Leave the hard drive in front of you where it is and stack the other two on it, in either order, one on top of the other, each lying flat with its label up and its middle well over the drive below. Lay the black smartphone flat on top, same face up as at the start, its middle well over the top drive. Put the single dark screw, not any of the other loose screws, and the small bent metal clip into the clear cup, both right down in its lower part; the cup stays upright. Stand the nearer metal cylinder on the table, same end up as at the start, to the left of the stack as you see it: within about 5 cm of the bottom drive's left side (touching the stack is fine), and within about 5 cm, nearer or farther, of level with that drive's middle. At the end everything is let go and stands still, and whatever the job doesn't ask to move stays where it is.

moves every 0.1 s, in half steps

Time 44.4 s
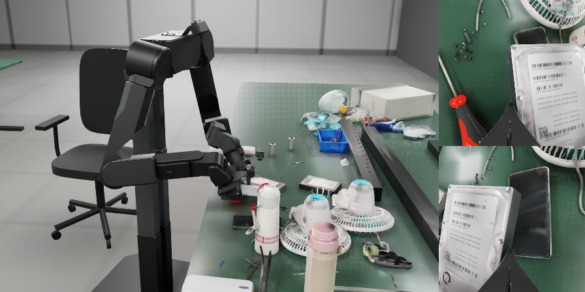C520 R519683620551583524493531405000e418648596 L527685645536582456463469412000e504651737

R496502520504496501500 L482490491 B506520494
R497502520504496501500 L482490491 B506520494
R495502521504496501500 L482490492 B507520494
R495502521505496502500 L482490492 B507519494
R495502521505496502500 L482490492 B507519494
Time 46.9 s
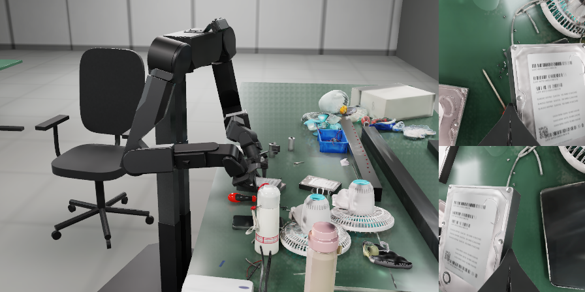C520 R533683638552583519485531406000e430648621 L542686662533582453456469416000e527651755

R496502521504496500500 L482490493 B507520494
R496502521505496502500 L482490493 B506519494
R496502521505496502500 L481490493 B506519494
R498502521504496500500 L481490493 B506519493
R498502521 L481490493 B507519493
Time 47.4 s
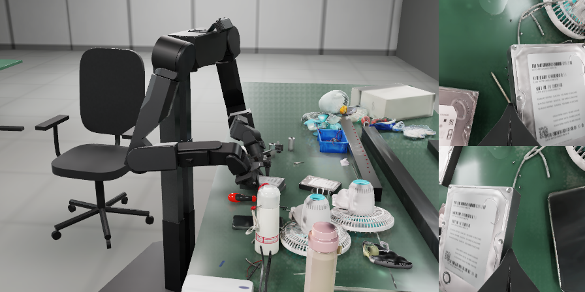C520 R535683641553583519484531406000e432648626 L545686665532582452455469416000e532651759

R497502521505496502500 L481490493 B507520493
R497502521505496502500 L481490493 B507520494
R499502521504496500500 L481490493 B507520494
R499502521 L481490493 B507520494
R497502521504496500500 L481490493 B507520494
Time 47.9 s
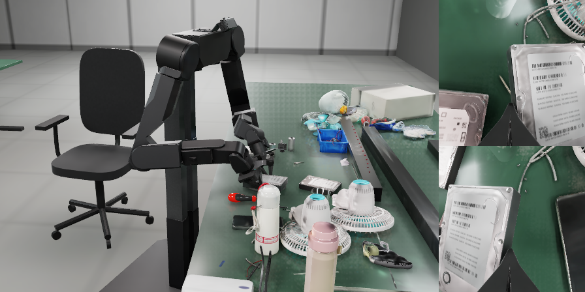C520 R538683644553583518482531407000e435648631 L549686668531582452453469417000e537651762

R497502521504496500500 L481490493 B507519494
R497502521505496502500 L481490494 B506519494
R497502521505496502500 L481490494 B506519493
R499502521504496500500 L481490494 B505515495
R499502521 L481490494 B504510497
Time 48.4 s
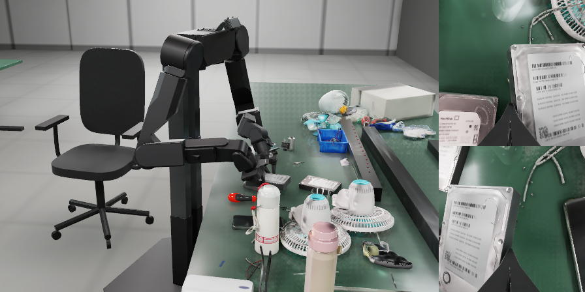C520 R541683647553583517481531407000e437648636 L552686671530582451452469418000e541651765

R497502521505496502500 L481490494 B502506499
R497502521505496502500 L481490494
R499502521504496500500 L481490494
R499502521 L481490494
R497502521504496500500 L481490494
R496506545504500500500 L483492515496508502500
R495508565505504502500 L484494535496512502500
